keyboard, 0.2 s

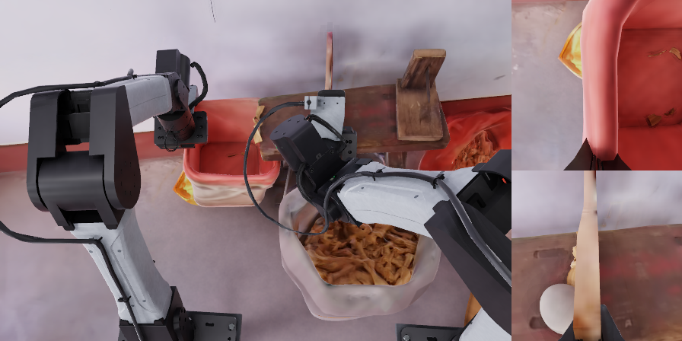R 46 652 361, 12 56 82, 99 -6 -10, 7. L -245 743 396, -14 98 14, 99 13 5, 2. Camera 1135, -12 91 39, 99 13 0

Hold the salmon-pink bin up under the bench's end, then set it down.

R> a17 s1 x7 L> x2
